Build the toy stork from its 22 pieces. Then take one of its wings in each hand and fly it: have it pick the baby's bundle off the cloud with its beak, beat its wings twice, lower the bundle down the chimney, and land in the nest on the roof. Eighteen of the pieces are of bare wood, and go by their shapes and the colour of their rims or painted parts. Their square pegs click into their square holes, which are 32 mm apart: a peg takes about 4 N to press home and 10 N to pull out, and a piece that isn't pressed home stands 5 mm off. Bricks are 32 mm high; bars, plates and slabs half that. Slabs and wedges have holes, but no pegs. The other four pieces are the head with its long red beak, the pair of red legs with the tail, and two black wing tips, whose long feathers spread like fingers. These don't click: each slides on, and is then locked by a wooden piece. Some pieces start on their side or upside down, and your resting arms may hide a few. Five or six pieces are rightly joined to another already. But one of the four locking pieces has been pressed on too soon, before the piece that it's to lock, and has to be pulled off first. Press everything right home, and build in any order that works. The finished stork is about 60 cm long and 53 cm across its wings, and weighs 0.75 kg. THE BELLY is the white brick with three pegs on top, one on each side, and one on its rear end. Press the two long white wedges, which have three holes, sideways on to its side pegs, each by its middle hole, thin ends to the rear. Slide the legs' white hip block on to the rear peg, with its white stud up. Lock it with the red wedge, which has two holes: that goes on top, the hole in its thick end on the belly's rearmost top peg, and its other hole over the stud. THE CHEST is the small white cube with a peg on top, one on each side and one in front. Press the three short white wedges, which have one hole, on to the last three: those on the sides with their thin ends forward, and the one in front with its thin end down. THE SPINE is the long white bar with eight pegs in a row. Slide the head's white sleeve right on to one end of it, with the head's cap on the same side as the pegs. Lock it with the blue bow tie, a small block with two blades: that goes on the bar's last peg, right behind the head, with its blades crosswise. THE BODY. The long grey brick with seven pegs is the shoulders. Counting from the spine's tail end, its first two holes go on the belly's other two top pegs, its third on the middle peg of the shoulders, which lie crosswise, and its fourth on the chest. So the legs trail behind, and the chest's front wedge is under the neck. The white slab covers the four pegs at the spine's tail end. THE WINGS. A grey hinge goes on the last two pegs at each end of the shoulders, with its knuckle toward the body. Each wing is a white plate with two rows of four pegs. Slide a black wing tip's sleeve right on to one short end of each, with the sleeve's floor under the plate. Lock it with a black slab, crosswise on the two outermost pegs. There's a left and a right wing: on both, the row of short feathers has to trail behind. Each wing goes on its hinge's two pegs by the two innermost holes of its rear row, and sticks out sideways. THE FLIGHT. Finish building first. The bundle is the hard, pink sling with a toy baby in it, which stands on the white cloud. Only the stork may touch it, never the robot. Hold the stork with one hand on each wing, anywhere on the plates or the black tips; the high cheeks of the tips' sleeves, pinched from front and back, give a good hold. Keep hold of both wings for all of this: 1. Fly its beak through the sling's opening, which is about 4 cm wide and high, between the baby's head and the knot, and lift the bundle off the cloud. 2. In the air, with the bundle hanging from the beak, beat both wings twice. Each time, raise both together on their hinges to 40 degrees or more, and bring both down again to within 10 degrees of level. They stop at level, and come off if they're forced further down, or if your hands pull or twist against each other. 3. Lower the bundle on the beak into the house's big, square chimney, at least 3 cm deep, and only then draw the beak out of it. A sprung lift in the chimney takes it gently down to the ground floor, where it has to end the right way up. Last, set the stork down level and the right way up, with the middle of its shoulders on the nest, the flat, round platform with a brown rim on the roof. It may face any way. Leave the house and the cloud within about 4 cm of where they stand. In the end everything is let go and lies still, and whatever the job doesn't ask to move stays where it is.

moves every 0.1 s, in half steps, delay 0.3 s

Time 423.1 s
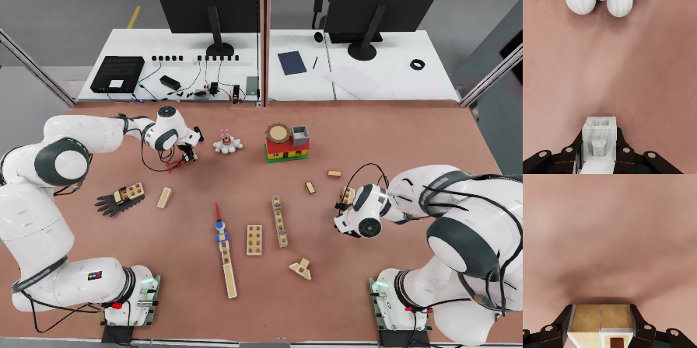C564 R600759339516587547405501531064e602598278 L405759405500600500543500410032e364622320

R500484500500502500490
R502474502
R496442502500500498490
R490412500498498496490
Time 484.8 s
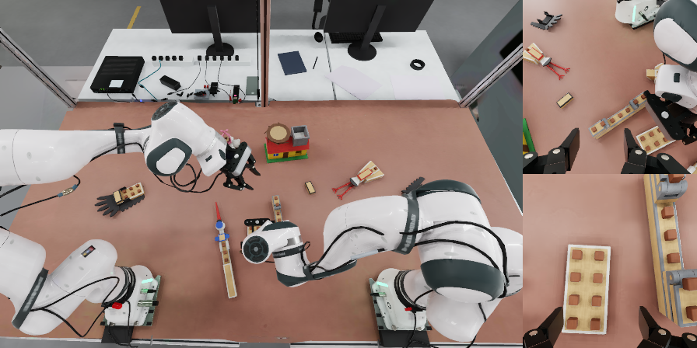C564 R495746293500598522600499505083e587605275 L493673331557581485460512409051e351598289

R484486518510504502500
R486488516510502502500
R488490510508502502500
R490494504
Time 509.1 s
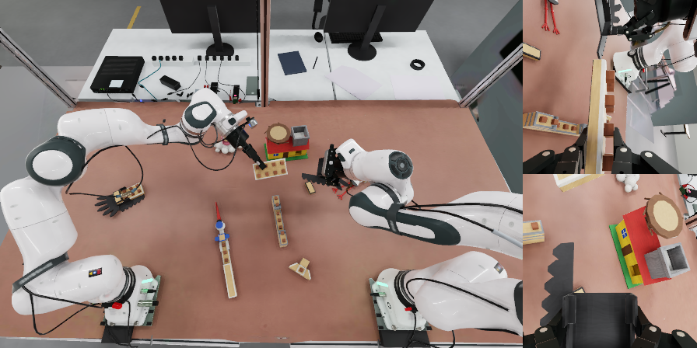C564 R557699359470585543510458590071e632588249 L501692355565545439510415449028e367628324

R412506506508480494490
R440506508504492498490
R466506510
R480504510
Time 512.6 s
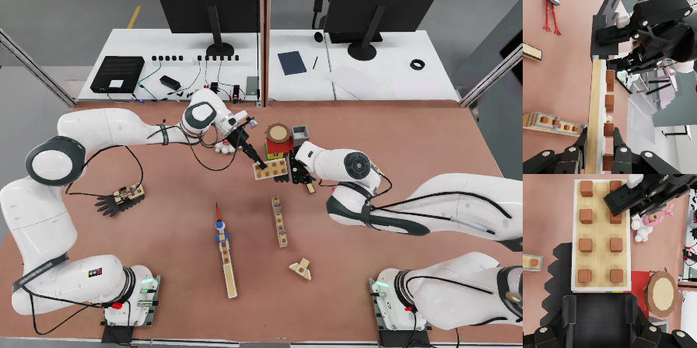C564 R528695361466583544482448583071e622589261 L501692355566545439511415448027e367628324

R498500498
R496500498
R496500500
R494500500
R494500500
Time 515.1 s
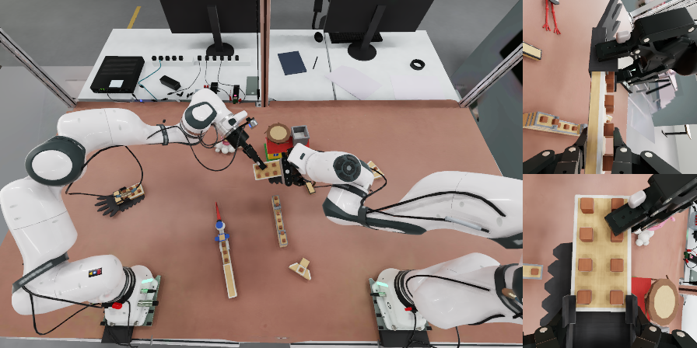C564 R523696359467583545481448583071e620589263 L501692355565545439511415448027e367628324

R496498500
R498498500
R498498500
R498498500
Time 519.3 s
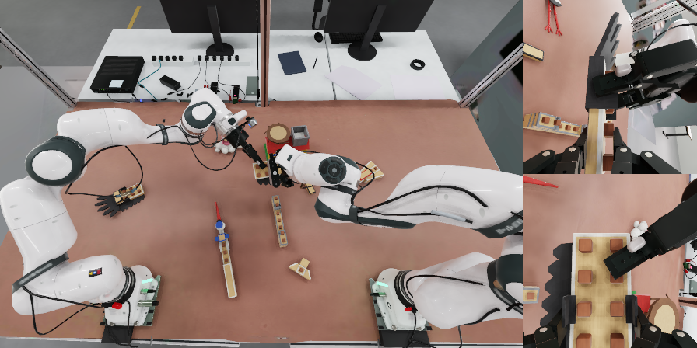C564 R512696358465582544483448583071e616591268 L501693356566545440511415448027e367628324

L500500496500500500513
R516510506 L498500494
R524512510 L496500494
R522512510 L496500496
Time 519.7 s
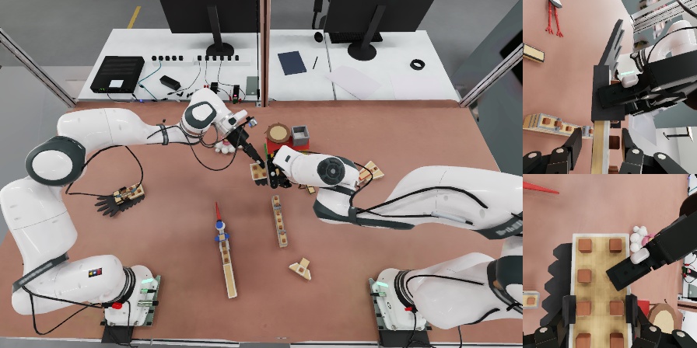C564 R509695356463582544482447583071e616591268 L501693356566546440511415448046e367628324

R520508508 L496498498
R514504502 L496498498
R508500498 L496498500
R504498496 L496498500
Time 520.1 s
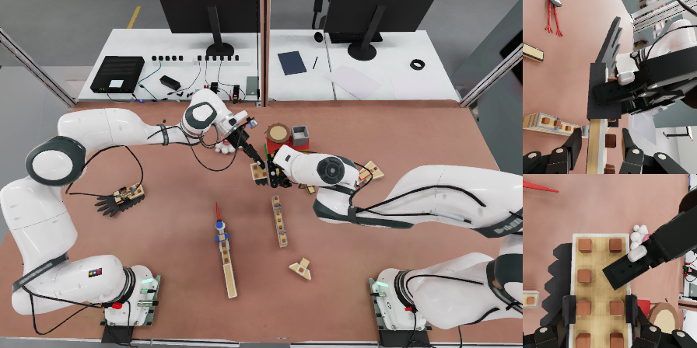C564 R510696358464582544483448583071e616591268 L501693355566546440511415448046e367628324

R502496496 L488492508
R502496496 L480486518
R528500498500508500490 L462472534
R552504498498516500490 L446462546
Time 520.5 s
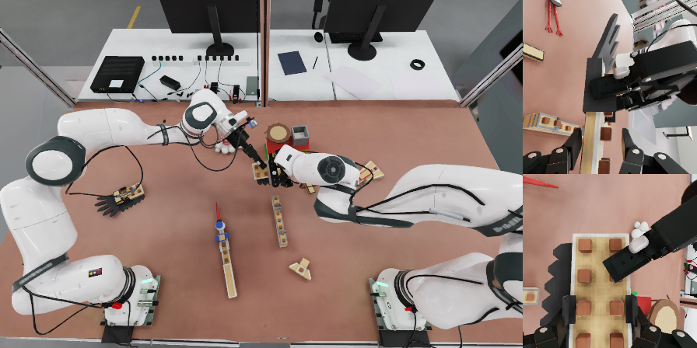C564 R512697358464583544483448584071e616591268 L501693356566546440511415448046e367628324

R606514496492532500490 L446458546
R648520494488548500490 L452462542
R682526490486560500490 L470474524
R700530484486566500490 L486484510502504504500
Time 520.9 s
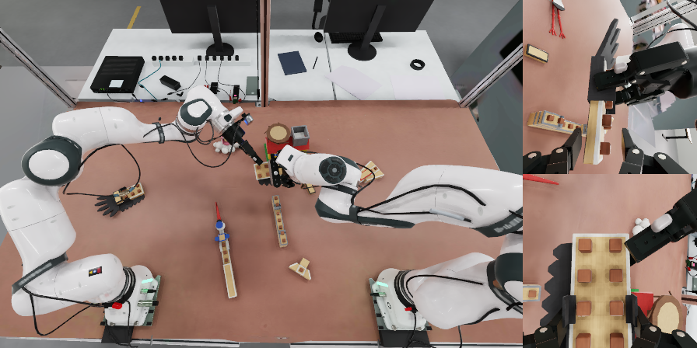C564 R515698358466583544485449585071e617590267 L497691360567545441512415449046e365628323

R704532480486568502490 L496490502502506504500
R704534478486568502490 L498494500502506504500
R702534478484568504490 L496494500502504504500
R700536480486568506490 L496496502502504504500
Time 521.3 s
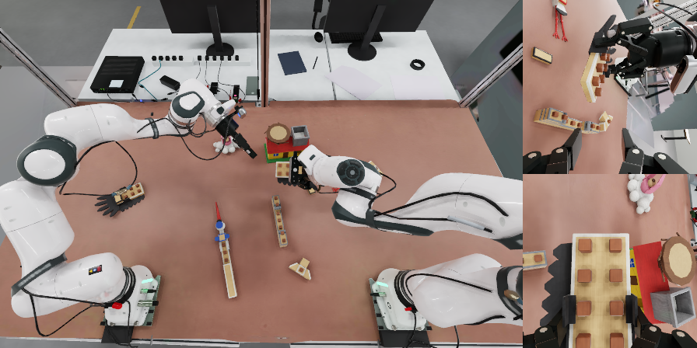C564 R538704358477586545507455589071e622589260 L492687364568544441511415449046e362627323

R696536482486568508490 L498496504
R694538482488568508490 L500498504
R692540486488568510490
R690542488488568510490 L500504502
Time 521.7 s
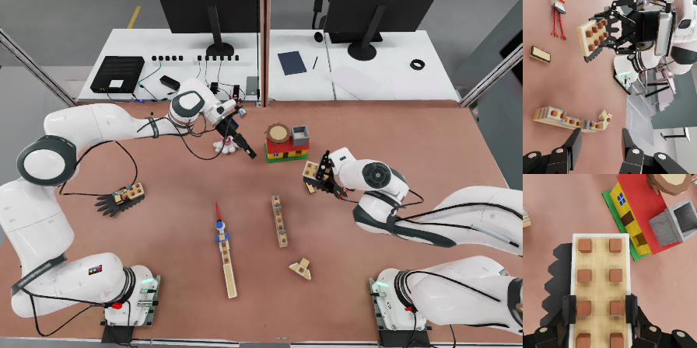C564 R568711356490590543536463586071e628588251 L492687364567544440511415449046e363627323

R686542500490568512490 L498506502
R682542512492566514490 L496506502
R680544518494566516490 L496504500
R678550520494564516490
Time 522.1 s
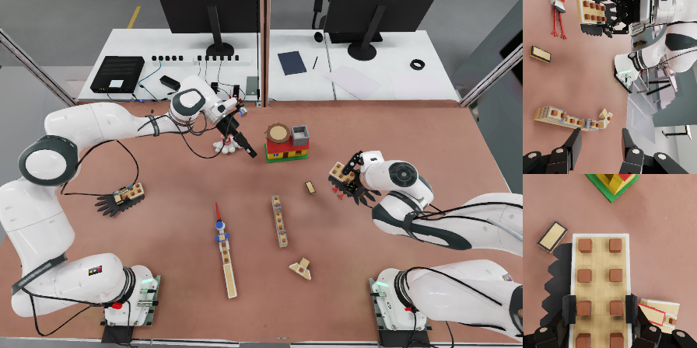C564 R597718355500593538563471572071e632588247 L492686364566546440511415448046e363627323

R676558514492564516490
R676564508492564518490
R674568496494564518490
R676566490496562516490
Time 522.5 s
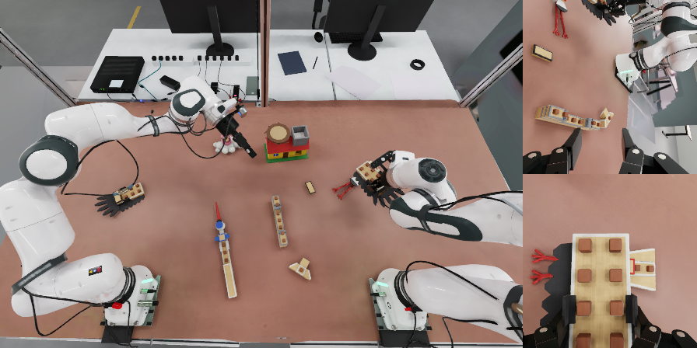C564 R625724356505594534584478549071e633588249 L492687364566546440512415448046e364627323

R680568484496560514490
R682568478496558514490
R682570482498558514490
R678574488500558514490e492538654
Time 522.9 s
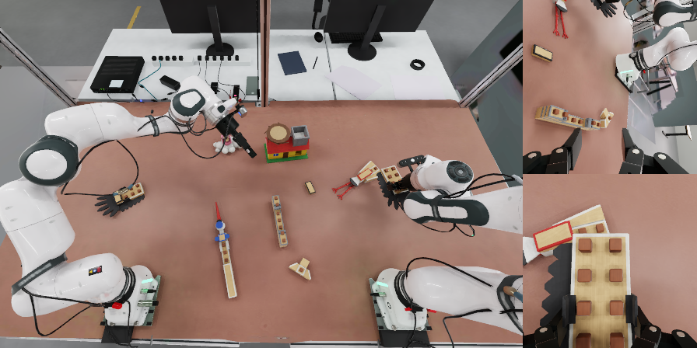C564 R651732354506595530597488519071e637588259 L492687364566546440512415448046e364627323

R666582496500556512490e496550670
R666598498502556514490e512564682
R638616498500548512490e524574688
R608632500500538512490e534584688
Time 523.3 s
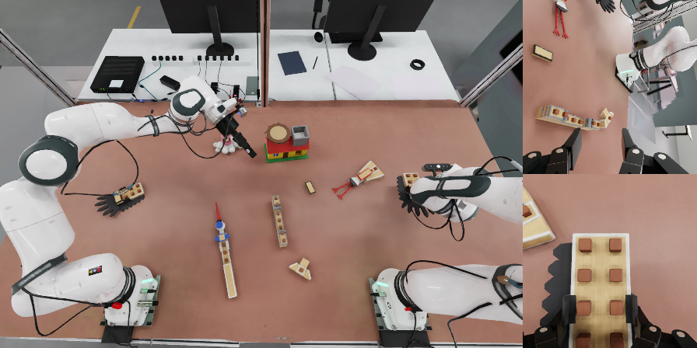C564 R673739350507596528600494497071e639589268 L492686364566546440512415448046e364627323

R574632508500528512490e538584672
R544624516500520510490e540580650
R522602524500512508490e534568618
R510574528500506506490
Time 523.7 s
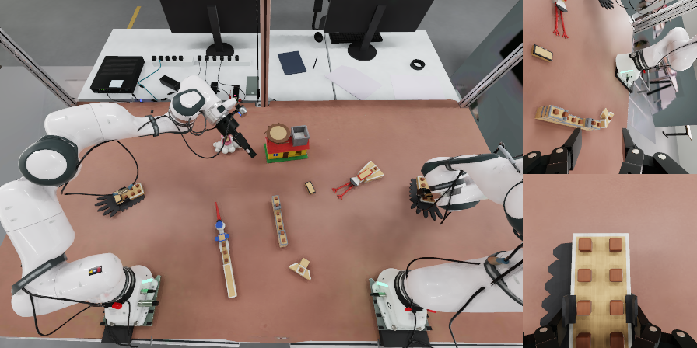C564 R688745347509596527598496481071e639593282 L492686364566546440512415448046e364627323

R504542530502502506490
R498518530504500504490
R496504528506500504490
R494506524506500506490
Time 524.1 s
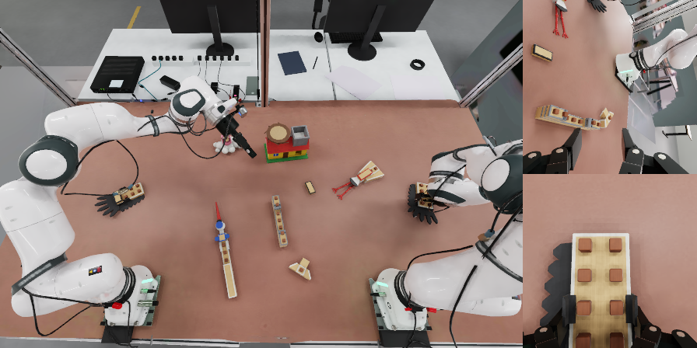C564 R692759346509597524597497474071e643601296 L492687364566546440512415448046e364627323

R496506520504500506490
R496506518504500504490
R500506516
R500506510
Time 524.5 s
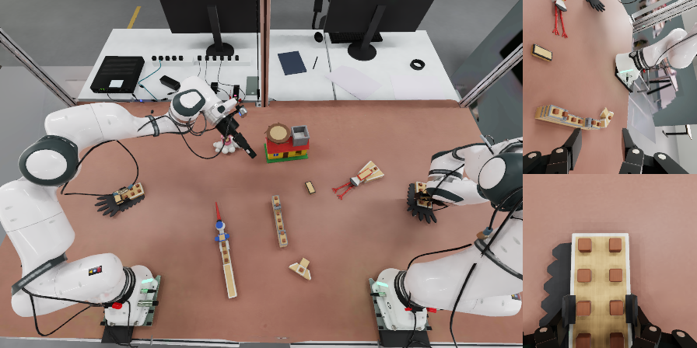C564 R692759347509596525597498474071e643602298 L492687364566546440512415448046e364627323

R500506504
R500506500
hold
hold
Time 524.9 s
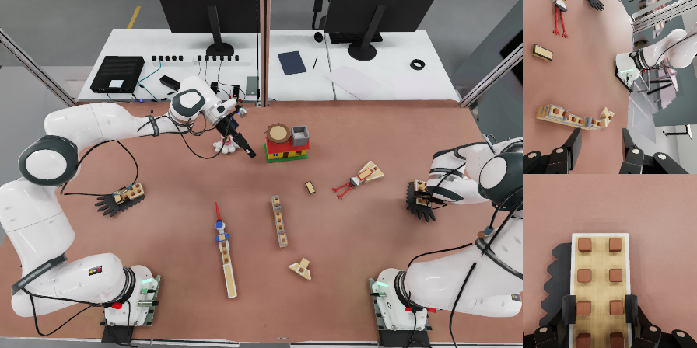C564 R692759349507596527597500474071e644602298 L491687364566546440512415448046e363627323

hold
hold
hold
hold
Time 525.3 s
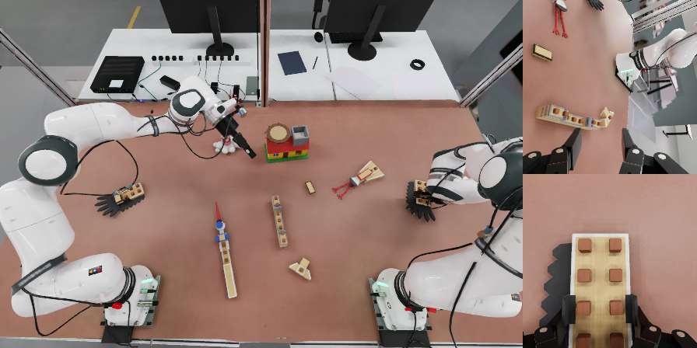C564 R692760349507596527597500474071e644603298 L491687364566546440512415448046e363627323

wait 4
R500502498500500500517
R500502498500500500517
R500502498498500500517
R500500500500500502512
R500494504
R502490508
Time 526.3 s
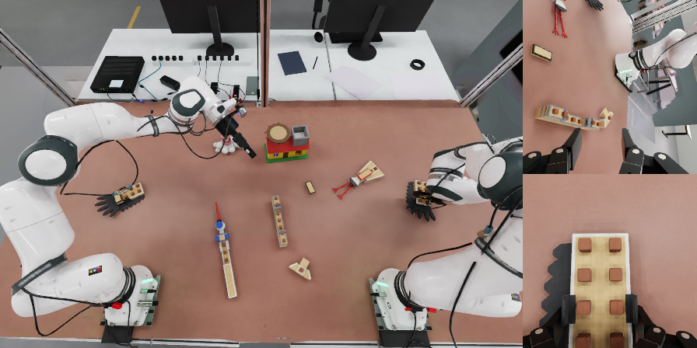C564 R692760349507596527597500474076e644603299 L491686364566546440511415448046e363627323

R502488506
R502488504
R500490500
R498490498
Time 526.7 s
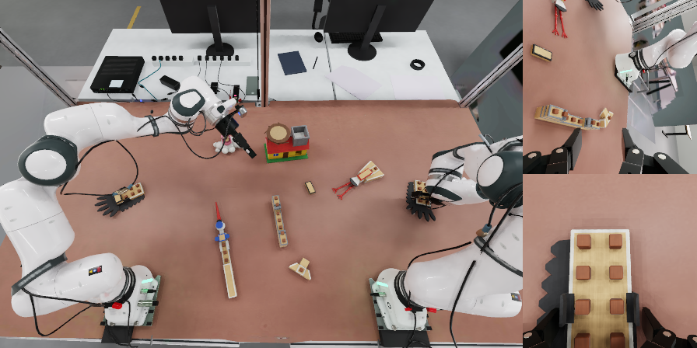C564 R692761349507596526597500474088e644604300 L491686364566546440511415448046e363627323

R498492498
R496478496
R494466492502500498500
R486442482
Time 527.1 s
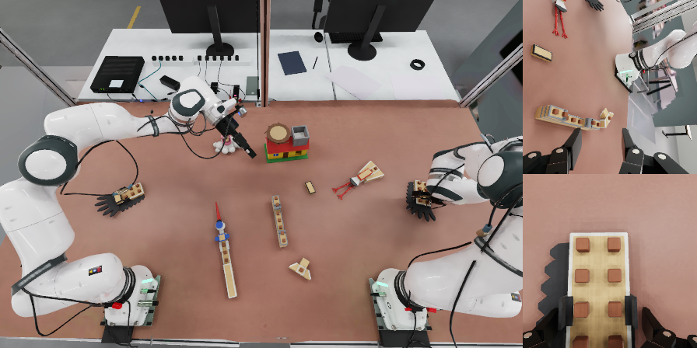C564 R692761350507596527597500474088e644603299 L492686364566546440512415448046e363627323

R480420472500502498500
R444414474498510502500
R406418482496518504500
R354438502496526506500
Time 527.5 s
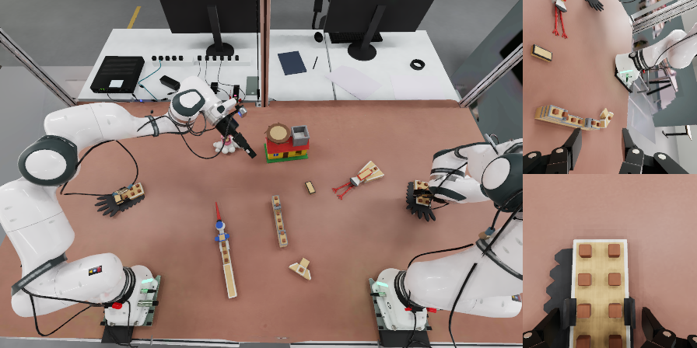C564 R692757350507596527597500475088e643601295 L492686364566546440512415448046e363627323

R318456522494534508500e456462412
R294472536492540508500e466474432
R274480546492546510500e468482452
R254486546492552510495e468488464
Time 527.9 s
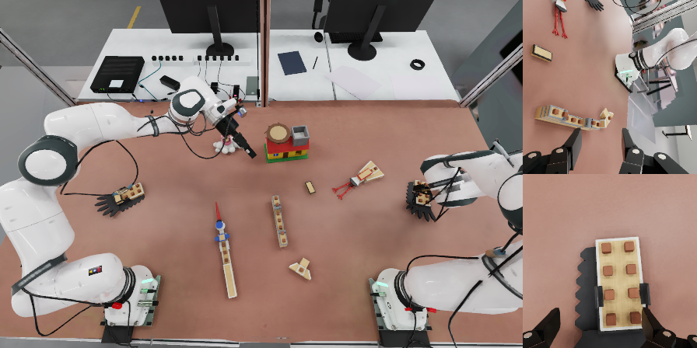C564 R683747350505597524595503468088e639594283 L492686364566546440512415448046e363627323

R228488544490558512495e460490474
R202490530488562512495e454492476
R184490518488564514500e446494482
R176492506486566512500e438498488
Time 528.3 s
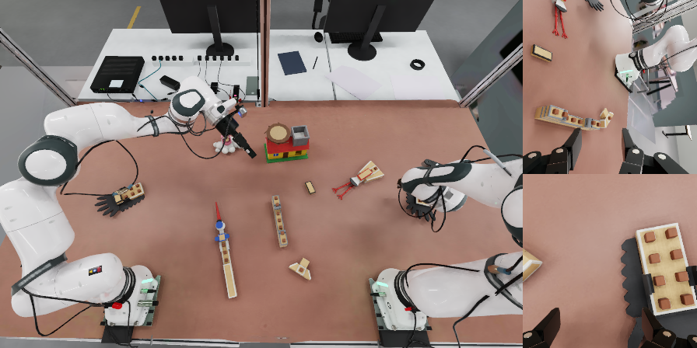C564 R665745354505598521590504456086e635592278 L492686364566546440512415448046e363627323

R178492500486568510500e428502496
R186494506486568510500e412510510
R200496514486564508500e400520524
R222502526486558506500e390530538
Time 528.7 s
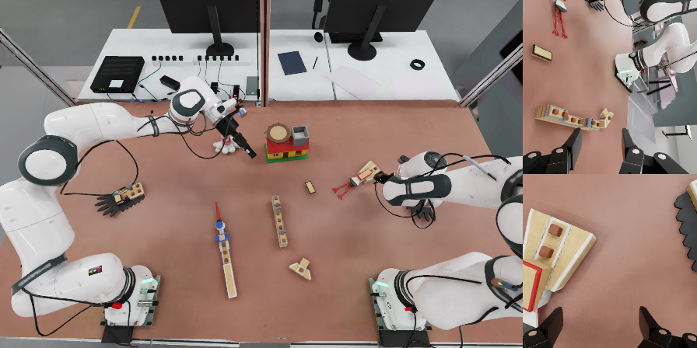C564 R635745356503599515579507439083e630591276 L492686364566546440512415448046e363627323

R256514536488552504500
R292530546488546502500
R308542550488544502500
R338546544488536500500
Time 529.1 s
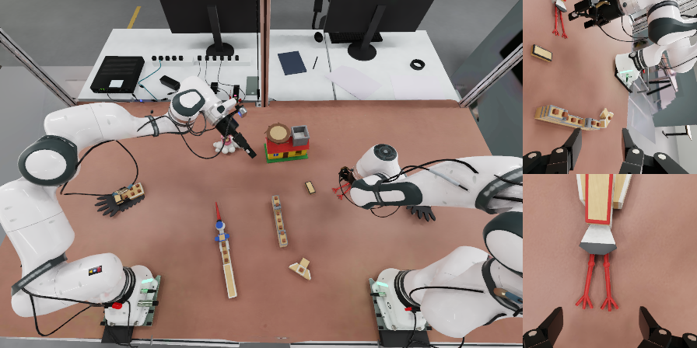C564 R597742355501600508559506419083e622591275 L492686364566546440512415448046e363627323

R362544536490528500500
R408538526494518502500
R442528518496510502500
R466520510496506504500
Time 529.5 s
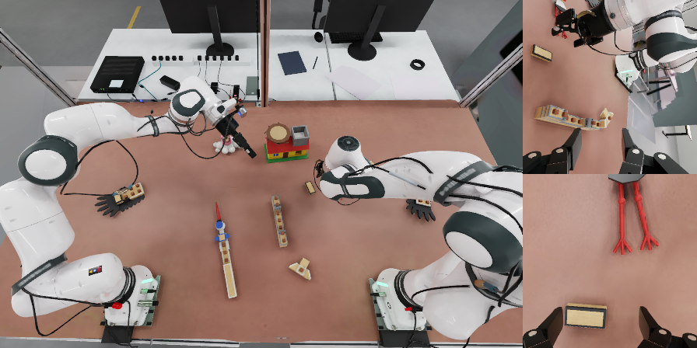C564 R567744359501600502538502408083e608597281 L492686364566546440512415448046e363627323

R474514504496504504500
R474510502
R476510502
R478512502
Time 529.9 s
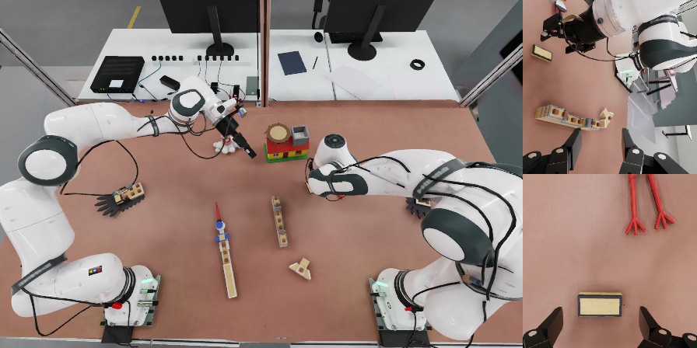C564 R561746362502600501534500406083e602601285 L492686364566546440512415448046e363627323

R482512502
R488512500
R494506500
hold
